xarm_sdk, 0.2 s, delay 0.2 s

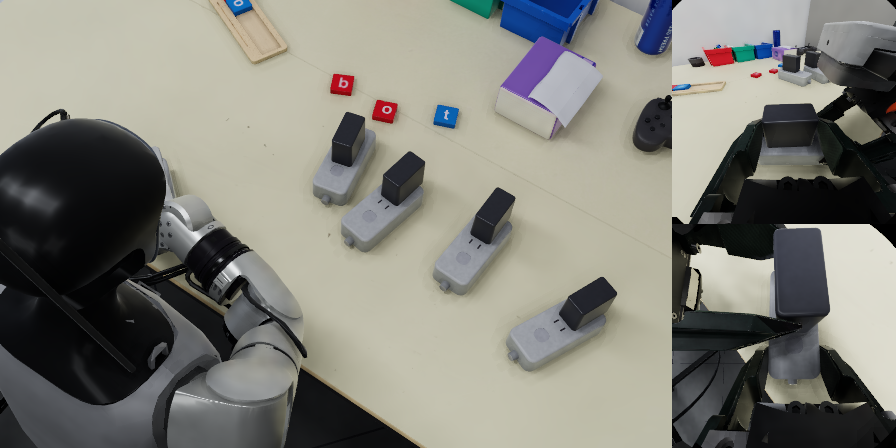R 222 183 22, 40 46 -79, 77 -63 1, 50. L 243 226 66, 76 -61 -21, -63 -78 0, 56. Camera -134 -335 966, 43 29 -85, 56 -83 0
right.set_servo_cartesian([221.6, 183.2, 22.4, 179.0, -37.6, 51.2])
right.set_gripper_position(512)
left.set_servo_cartesian([242.8, 225.9, 65.8, 179.6, -78.2, -38.5])
left.set_gripper_position(569)

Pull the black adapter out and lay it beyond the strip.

right.set_servo_cartesian([214.2, 178.4, 12.7, 179.3, -35.4, 51.6])
right.set_gripper_position(397)
left.set_servo_cartesian([243.2, 225.4, 77.2, 177.3, -77.7, -36.1])
left.set_gripper_position(450)
